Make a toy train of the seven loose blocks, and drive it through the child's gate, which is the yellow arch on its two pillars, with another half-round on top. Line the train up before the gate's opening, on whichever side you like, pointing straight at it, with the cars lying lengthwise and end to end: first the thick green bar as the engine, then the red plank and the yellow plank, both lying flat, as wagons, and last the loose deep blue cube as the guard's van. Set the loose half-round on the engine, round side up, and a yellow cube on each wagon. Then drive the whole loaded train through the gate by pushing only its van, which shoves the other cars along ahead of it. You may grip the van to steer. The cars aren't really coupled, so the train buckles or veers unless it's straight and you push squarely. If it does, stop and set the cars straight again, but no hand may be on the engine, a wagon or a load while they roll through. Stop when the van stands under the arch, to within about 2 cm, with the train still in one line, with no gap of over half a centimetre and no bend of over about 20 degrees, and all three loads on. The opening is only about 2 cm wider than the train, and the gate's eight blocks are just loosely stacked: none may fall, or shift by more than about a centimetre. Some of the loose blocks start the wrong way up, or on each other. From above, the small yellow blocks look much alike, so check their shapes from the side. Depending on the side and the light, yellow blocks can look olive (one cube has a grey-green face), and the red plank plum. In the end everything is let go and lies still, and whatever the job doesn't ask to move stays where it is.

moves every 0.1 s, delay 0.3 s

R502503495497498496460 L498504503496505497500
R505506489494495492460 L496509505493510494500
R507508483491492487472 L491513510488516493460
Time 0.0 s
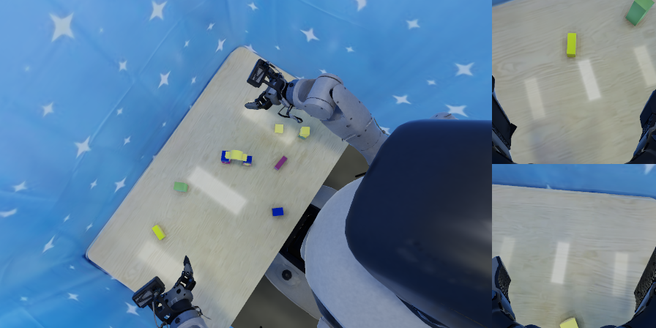C580 R502706349427557537545501589121e607702287 L437706212450562560578501563121e537690148

R510511479489491482491 L490518512483521491460
R511512477489492481500e510478572 L488517513481523492470e418470473
R511513475488493480500e529451609 L486517512480523493489e418461479
R521520481492493475500 L487520510478523495500
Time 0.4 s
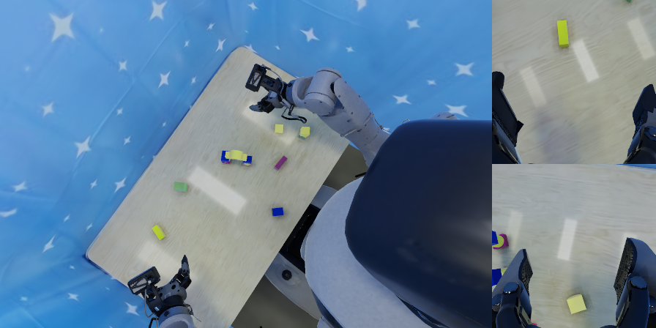C580 R506711341437575520536506593081e607699298 L435712216471577557590501544089e519686143

R523521485494495474500 L487519511479523497500
R520521481494499475500e483439561 L488518513480523498500e442474523
R520521481494501475500 L487517513479522499500e445469527
R519520480494503476500 L486518510478522502500
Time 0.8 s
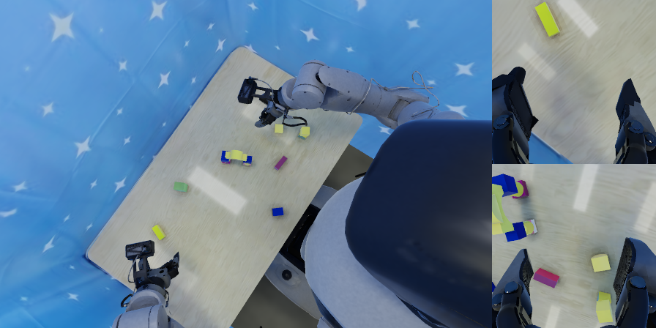C580 R511718326461592497532517593081e608683327 L431721221494593537599502511079e490674142

R517521478494506476500 L486517512479523503500
R516522477495507477500 L486518512479522505500e463472539
R515522475495507477500 L486517512479522507500
R516523472494508477500e460487500 L487517511480523509500
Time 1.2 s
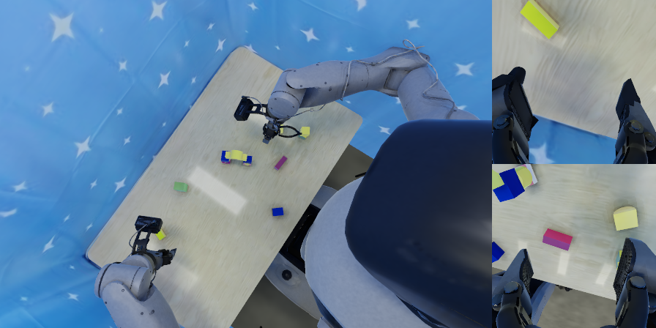C580 R520728315496599485543515589081e597666342 L427729226500600508598502478079e472665155

R516524472494509477500 L488518512481523510500
R515524475494508479500 L488520511481523511500
R515523475493508481500 L489520512482522512500
R511517482495506487500 L492519511485521513500
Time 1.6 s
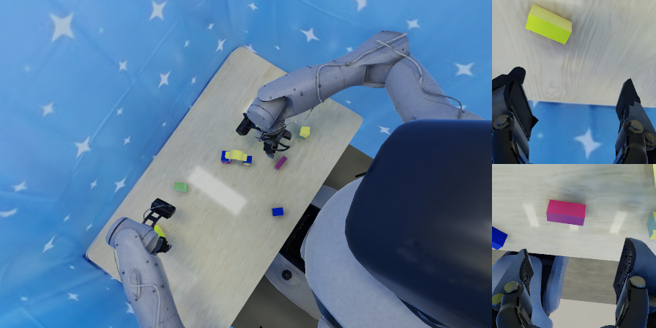C580 R528737303526593473558507581081e583661344 L421736230486597482585503447079e463659171

R508512487497504491500 L492518509487520513500
R505506492498502495500e490496498 L494514505490514509500
R501502499 L497510503493509506500e498494514
R499500502 L497504501497505504500e497493507
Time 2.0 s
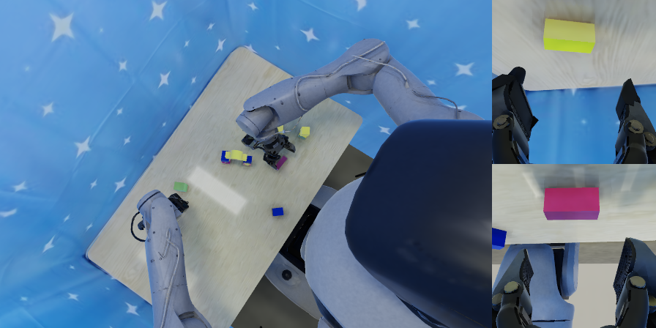C580 R533744295541583462567501575081e575662341 L417744235460586470564503423079e462660183

L498500500499502502500
hold
hold
hold
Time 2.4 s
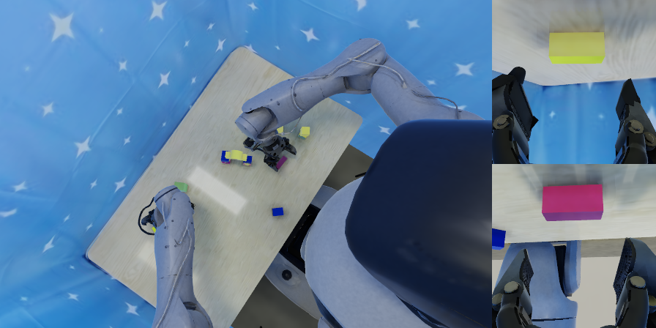C580 R533744295542583462567500574081e574661341 L416747236453582469557502418079e462659187

L500507499
L501514499
L503518499
L503518499e499497512
L502516499e498493513
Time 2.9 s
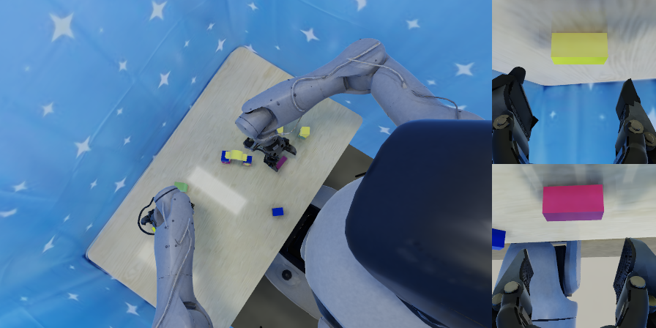C580 R533744294542583462567500574081e574661341 L416749236452582469558503418079e462659188

L498510499
L499506500499501500464
L500504500499500500464
L500502499499500500476e498493507
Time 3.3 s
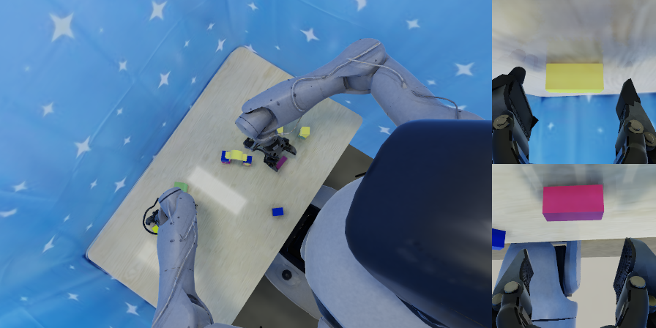C580 R533744294542583462567500574081e574661341 L417755236453582469558502418079e462659191

L501502499500500500490e497492505
L501491500500501499490
L503480500501501498490
L509478503508505489490
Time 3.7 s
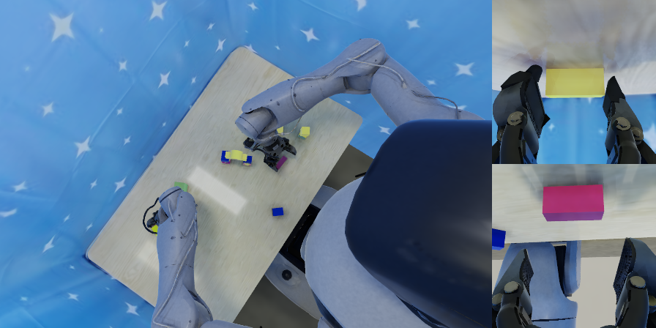C580 R533744294542583462567500574081e574661341 L416756236452582469558502418054e461657192

L518483506514508480490e486466466
L523486504515509478490e489467467
L525488503514511478490
L530493503513511476490
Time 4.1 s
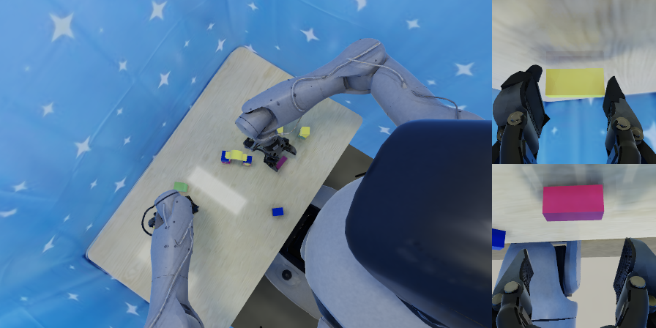C580 R533744294542583462567500574081e574661341 L423750237467592481552501415054e458650185

L532494505512511475490e496477491
L534495504510512475490e497481502
L535496503508513475490
L539498503507514474490
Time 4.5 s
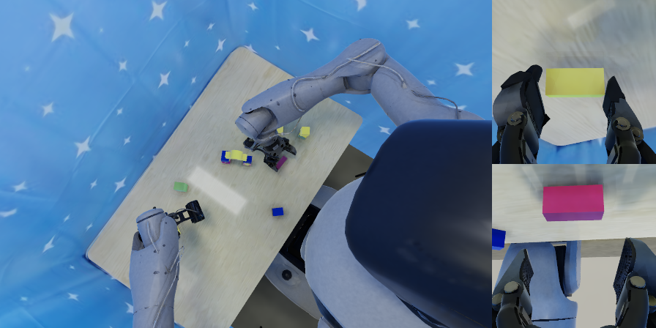C580 R533744294542583462567500574081e574661341 L437747240501600503538502407054e455640176

L542499505506515474490
L545501504503517476490e500503537
L548502506502518477490e503509543
L549505505500518480490
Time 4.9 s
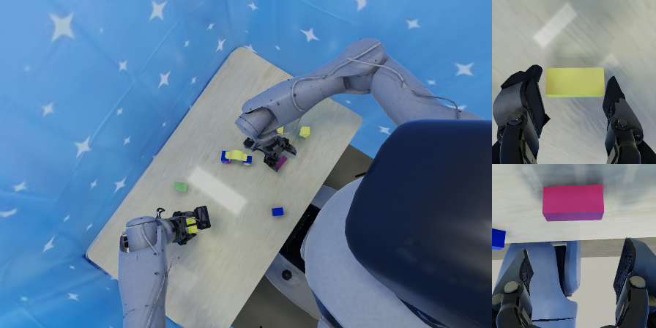C580 R533744294542583462567500574081e574661341 L455745242540591510519502402053e455638182

L549508505498518483490
L538509504498514488490
L524508503499509493490
L509505500499504498490
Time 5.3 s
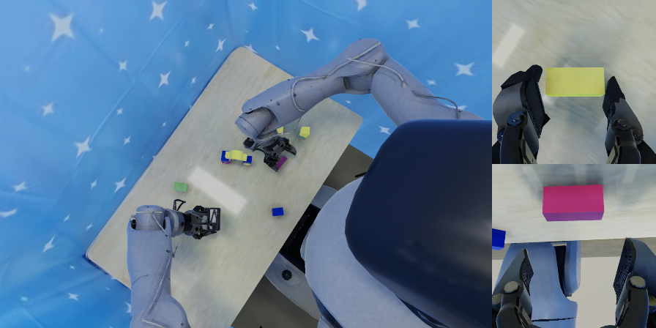C580 R533744294542583462567500574081e574661341 L476745244567574496493501400053e457642196

L503502500
hold
hold
L498510499
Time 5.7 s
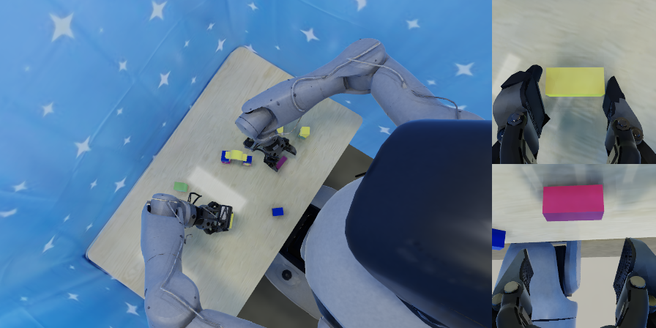C580 R533744294542583462567500574081e574661341 L482747245571570490486501401053e460647203

L497519499500499500490
L499517498
L501512499
L501507501
L501505500
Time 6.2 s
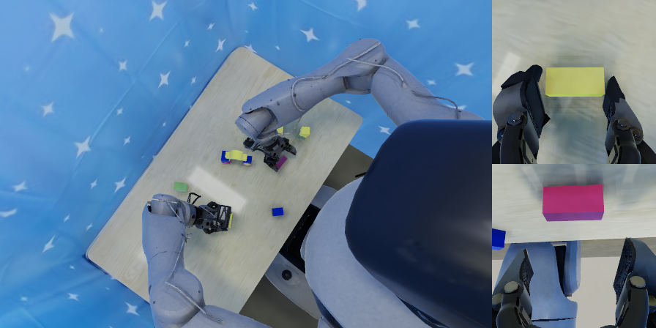C580 R533744294542583462567500574081e574661341 L481752245571570491486501401053e462650204

L500503499500500500514
L500501499500500500510
L500500500500500500506
hold
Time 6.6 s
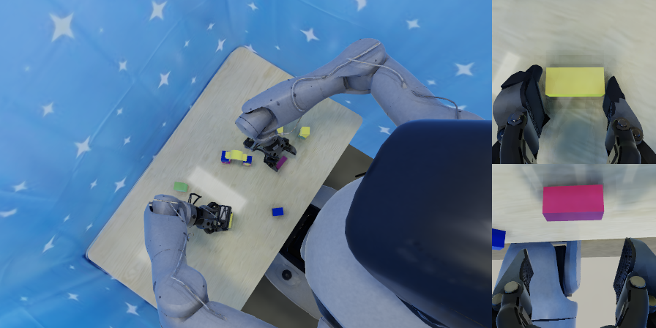C580 R533744294542583462567500574081e574661341 L481754245571570491487501401056e463652205

hold
hold
L500490500
L500480500
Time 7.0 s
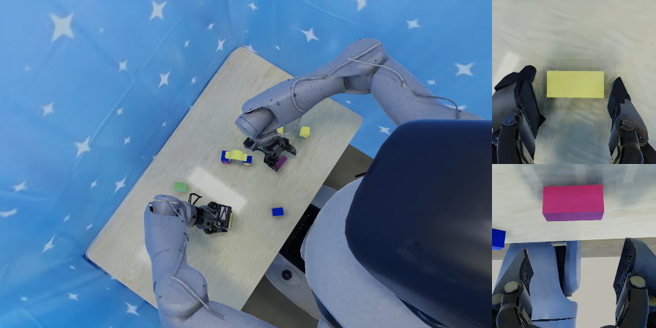C580 R533744294542583462567500574081e574661341 L481754245571570491487501401063e462651204

L493473504501491502500
L488472507501482503500
L480473509501476503500
L476475512501474504500
L472478513500473504500e494481467
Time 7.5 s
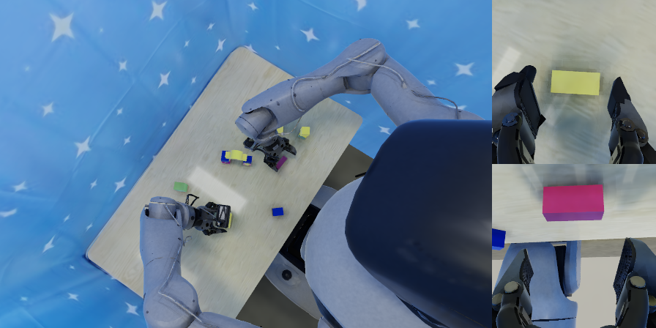C580 R533744294542583462567500574081e574661341 L479746246569572499499500400063e458644197

L471479514500473503500e497483471
L469483511499474504500
L469483511499473504500
L470484513498473503500
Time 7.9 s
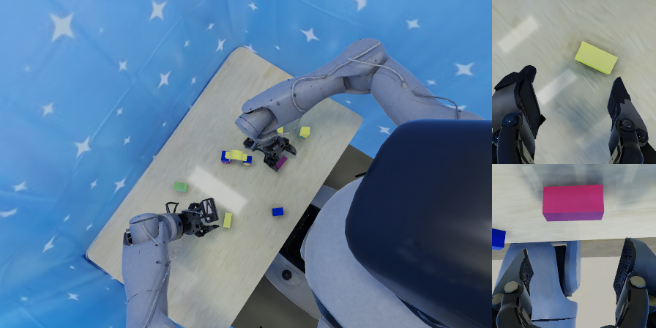C580 R533744294542583462567500574081e574661341 L467737252560576525538500408063e455638183

L469485513498473503500e501485485
L471488512498476503500e500485491
L474492508497479503500
L482496506498485501500
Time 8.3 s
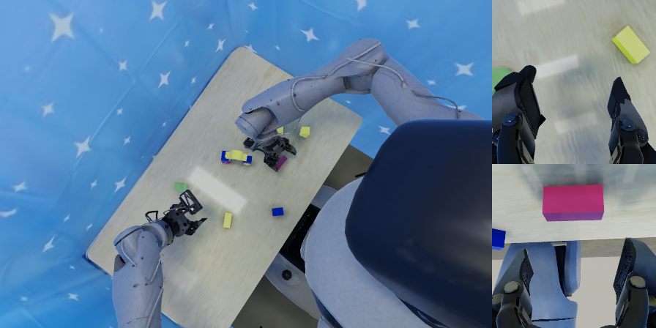C580 R533744294542583462567500574081e574661341 L453732257541580544572501430063e455634173

L489498504499491500500
L494499502499495501500
L498499501
hold
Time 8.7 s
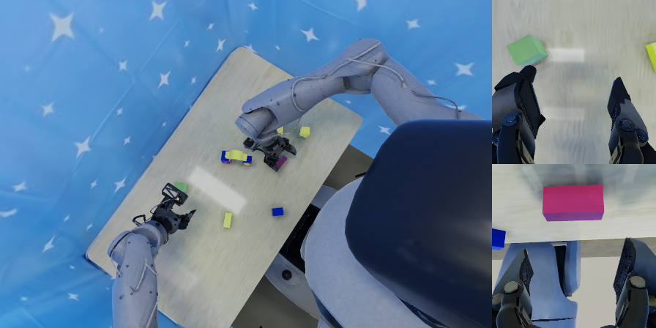C580 R533744294542583462567500574081e574661341 L445730260529582549586501449063e455631171

hold
hold
R499506501 L500499500506500496500
R498513501500499500500 L500499501511500493500
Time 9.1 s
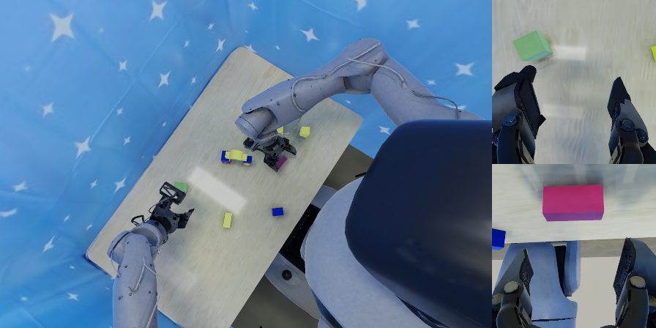C580 R533744294542583462567500574081e573662340 L444730260527583549587501450063e455631171

R499517500 L498502498515499491500
R500517500e490499496 L499500500519499489500
R500515500e490496498 L499502497514499491500
R500512503 L499503497509499495500
R500507501501499500464 L500501501505500498500
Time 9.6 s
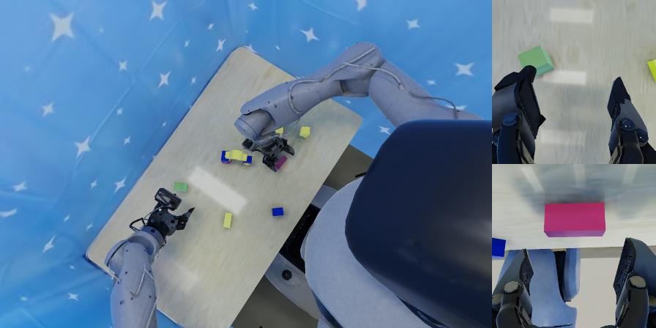C580 R533750294542582462566501575081e572663339 L445728261538565566586501450063e456636169

R501504499500499500464
R500502500500500500476e495494501
R500502500500500500489e495494501 Le499497504
R501490503502499501489 Le498496505
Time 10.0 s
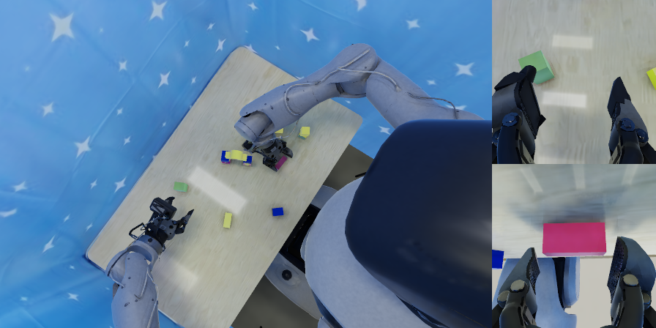C580 R532753295542583463566500575056e569662338 L445729260540558571587501450063e456640169

R500478503502499501489
R492459506508496510490
R485447509514493519490
R480438509516490523490
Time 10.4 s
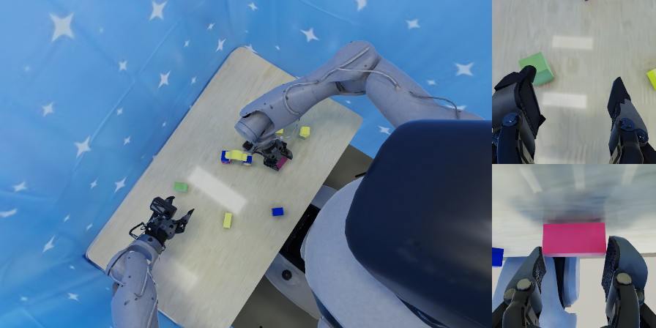C580 R532749294542583464565500576056e569654340 L445729260540558571587501450063e456639170

R478436513518489523490
R470439506516489522490
R464443499514489522490 Le498495505
R455458488512489521490 Le498494506
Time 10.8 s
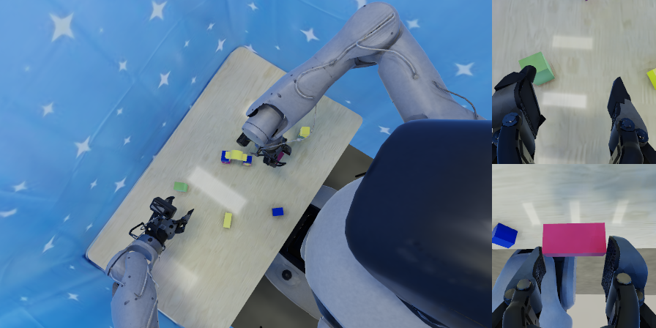C580 R524728297518597486557502582056e567629344 L445729260540558571587501450063e456639170

R448472478511490520490e473469473
R450497468509490519490e461493471
R453516464509489518490
R466536460506489515490
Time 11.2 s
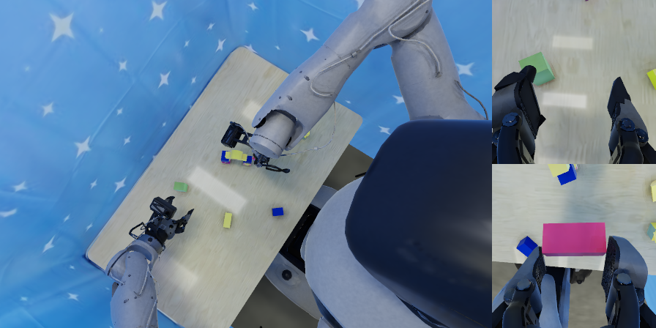C580 R506711294488599504545502589056e561612338 L445729260540558571587501450063e456638171

R473546458505490514490
R484554460504490513490e466545471
R490558461503490512490e470544468
R499557468503491509490 Le499495506
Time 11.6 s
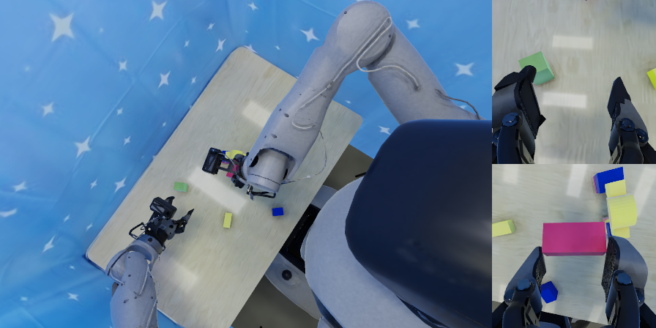C580 R487721281461591512532501595056e547620328 L445729260540558571587501450063e455638172

R505553471502491508490 Le498495506
R508540479501494505490
R508529486500496502490e491515480
R503513493e493501486
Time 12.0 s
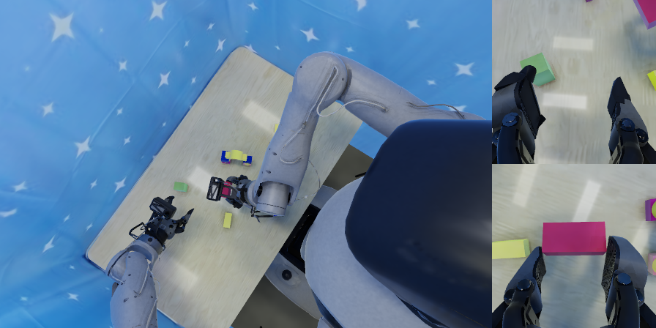C580 R482742268444582510519501598056e537636318 L445729261540558571587501450063e455637172

R501504499
hold
hold
hold
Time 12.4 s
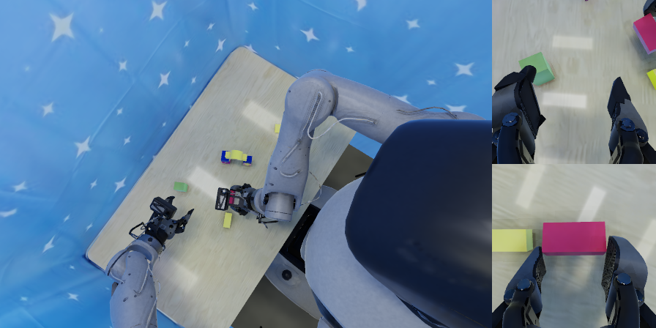C580 R484749264442581508516501599056e535642313 L445729260540558571587501450063e455636173

hold
R500508497
R501517494
R504517494
